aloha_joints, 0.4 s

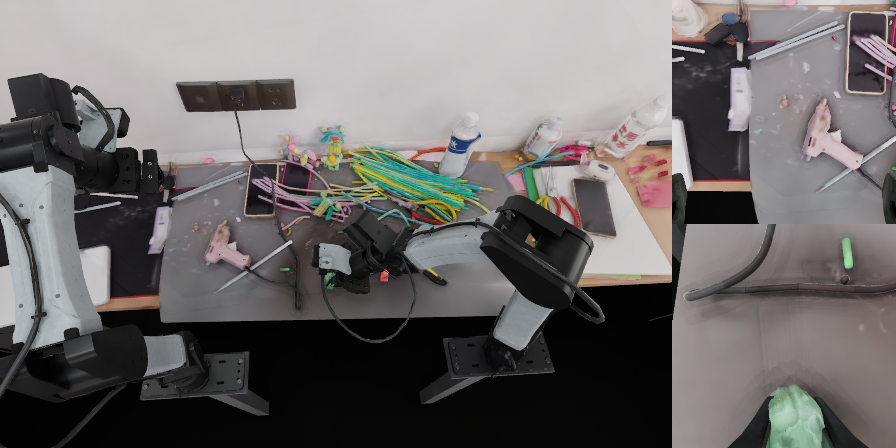R joints 52 99 43 0 -22 -29, 181 23 33, 2 64 -77, 100 -4 -1, 19. L joints 13 76 97 -83 6 11, 275 357 321, 48 1 -88, 1 -100 0, 97. Camera -146 24 861, 49 -2 -87, -6 -100 -1
[0.232, 1.322, 1.694, -1.443, 0.103, 0.196, 0.99, 0.909, 1.727, 0.748, -0.003, -0.390, -0.504, 0.19]

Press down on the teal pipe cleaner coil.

[0.166, 1.210, 1.448, -1.295, 0.243, 0.350, 0.81, 0.909, 1.614, 0.741, -0.012, -0.387, -0.506, 0.14]
